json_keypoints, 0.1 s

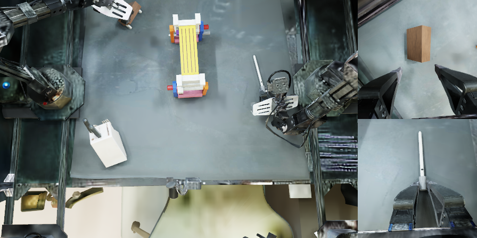R -1 -269 14, 74 14 -66, 18 -98 0, 13. L 253 237 95, 27 -15 -95, -45 -89 1, 62. Camera -291 28 1039, 18 1 -98, -1 -100 -1
{"right": {"points": [-90.3, -285.2, 92.6, -4.3, -252.5, 13.8, 1.7, -284.9, 13.9]}, "left": {"points": [220.3, 254.8, 209.2, 234.3, 200.2, 95.5, 271.6, 273.6, 94.7]}}

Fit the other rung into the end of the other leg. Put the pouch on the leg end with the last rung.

{"right": {"points": [-90.4, -285.1, 92.6, -3.2, -258.7, 13.9, 0.5, -278.4, 13.9]}, "left": {"points": [232.5, 290.1, 208.5, 242.7, 213.9, 107.4, 277.9, 286.8, 90.0]}}
